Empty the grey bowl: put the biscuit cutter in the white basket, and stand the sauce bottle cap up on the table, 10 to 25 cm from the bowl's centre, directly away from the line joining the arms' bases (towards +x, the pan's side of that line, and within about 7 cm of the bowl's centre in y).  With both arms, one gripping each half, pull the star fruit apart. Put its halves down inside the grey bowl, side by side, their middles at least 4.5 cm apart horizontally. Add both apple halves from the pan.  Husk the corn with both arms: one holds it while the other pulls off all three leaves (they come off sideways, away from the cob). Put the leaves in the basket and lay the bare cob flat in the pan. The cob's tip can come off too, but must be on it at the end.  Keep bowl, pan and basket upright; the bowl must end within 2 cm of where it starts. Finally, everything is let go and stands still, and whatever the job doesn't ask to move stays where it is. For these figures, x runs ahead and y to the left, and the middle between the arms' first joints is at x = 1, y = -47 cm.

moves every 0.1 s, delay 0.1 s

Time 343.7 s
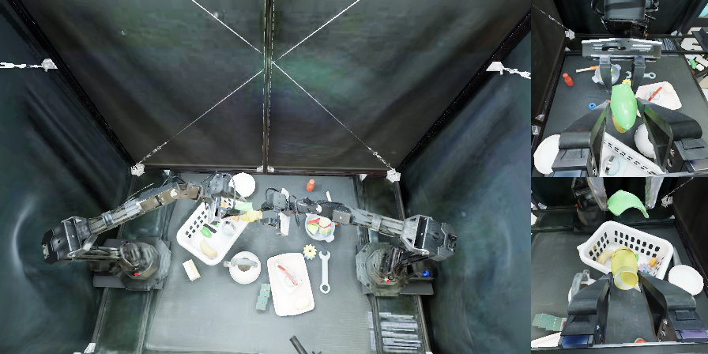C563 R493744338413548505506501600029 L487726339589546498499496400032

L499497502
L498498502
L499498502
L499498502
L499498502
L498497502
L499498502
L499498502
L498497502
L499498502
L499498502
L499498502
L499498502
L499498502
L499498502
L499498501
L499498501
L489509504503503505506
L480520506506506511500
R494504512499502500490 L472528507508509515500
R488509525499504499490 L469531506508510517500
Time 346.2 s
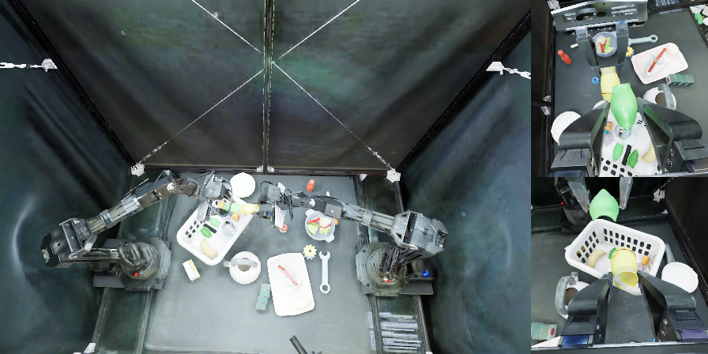C563 R490748346414550508511502599029 L476736342576564494487506401032

R488509538500506500490 L471524503502508513500
R488510538500506501490 L469524501502508514500
R490510536501505501490 L469524501501507514500
R491510537501505501490 L469524501501508514500
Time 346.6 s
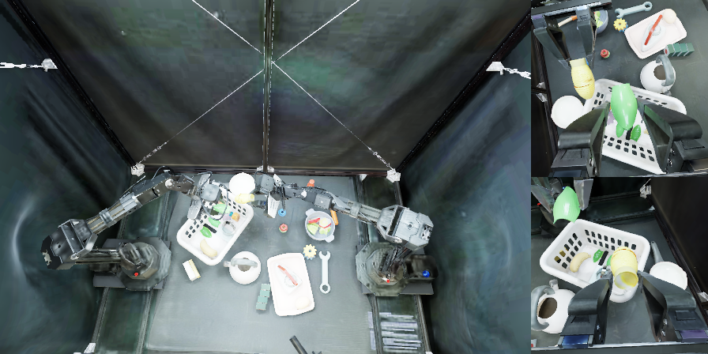C563 R486754358415551514517502598029 L467743343565575490476508403032

R492510538500505501490 L469525500500508514500
R493510536500505500490 L471525501500507514500
R494511536501505500490 L473529501500506515500
R495512536501505501490 L474533501500506516500
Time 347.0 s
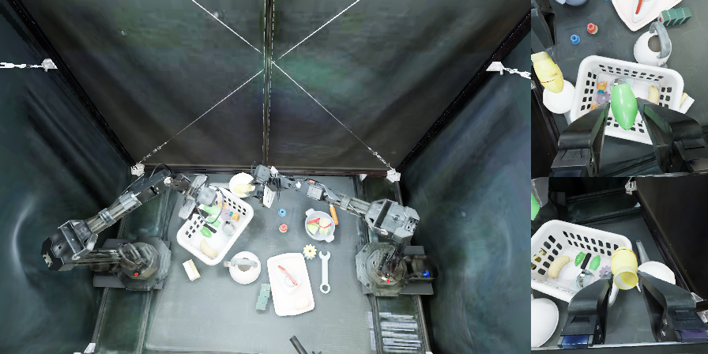C563 R484761372417552519524502597029 L456750345551585487465506406032

R495512534501505501490 L475534500499506515500
R495515532500505501490 L479538502501506516500
R494518529500504501490 L481543503502506517500
R494517524 L485540501502506515500
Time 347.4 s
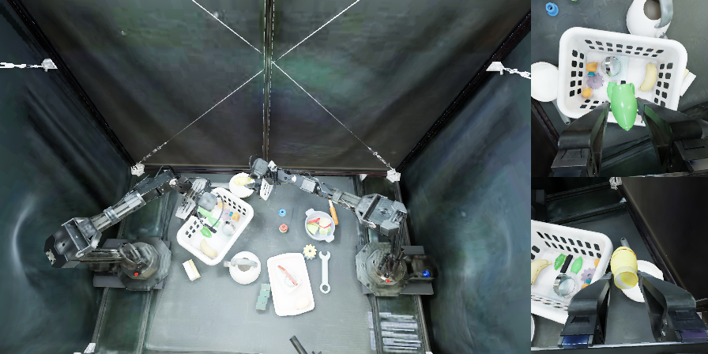C563 R483769383419553524529503596029 L449761346534593487459502409032

R494517520 L489541500503506514500
R493518516 L491543500505507514500
R494517513 L492542499505507514500
R493518510 L493543498505506512500
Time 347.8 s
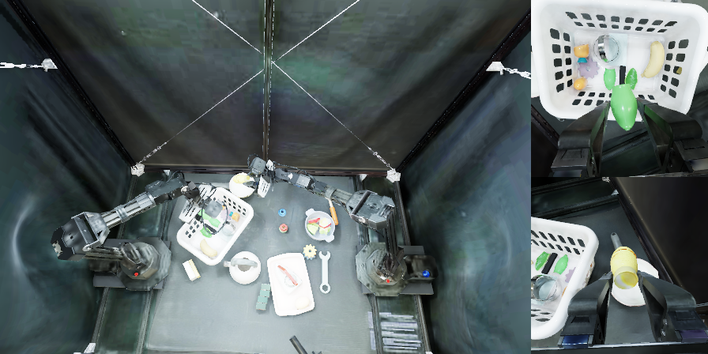C563 R481778389419554524530502595029 L446773348519598491453501412032

R493520508501501503490 L492545499505506511500
R494515507 L493538498504505509500
R496517506500502502490 L494536497502504507500
R496516506 L495535496501502505500
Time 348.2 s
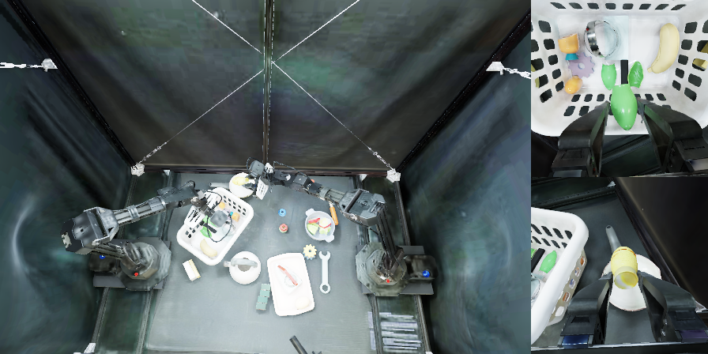C563 R479788391419553525531502595029 L445786349509600497448502415032

R497511504 L495528496500502504500
R497507504500501501490 L495524496499501503500
R497503504 L494522495
R497501503 L494521495
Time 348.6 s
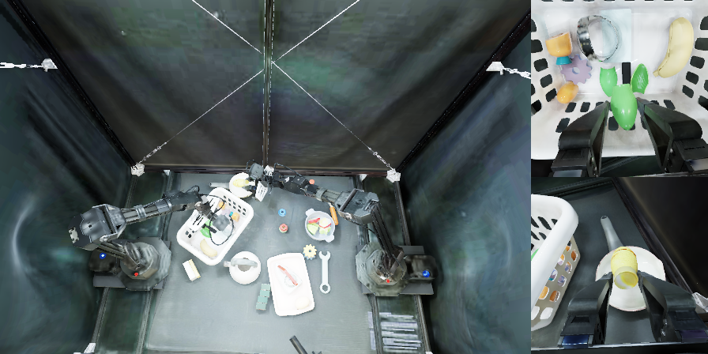C563 R479795392420554526533502595029 L446794350506600498447502415033

R497499503 L494519494
R497496502 L494514495
R498493502 L494513494
R498491502 L494513494
